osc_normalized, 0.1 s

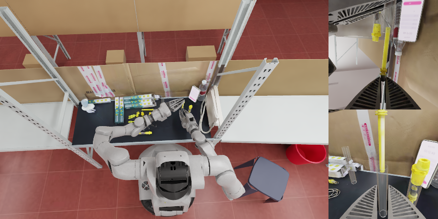R 519 -132 88, 88 23 -42, 25 -97 0, 20. L 520 -121 250, 42 -89 15, 91 41 -8, 8. Camera -173 45 1453, 46 -2 -89, -5 -100 0

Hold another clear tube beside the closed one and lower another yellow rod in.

[0.000, 0.000, 0.000, 0.000, 0.000, 0.000, 0.74, -0.009, -0.001, -0.036, 0.003, -0.002, -0.001, 0.94]
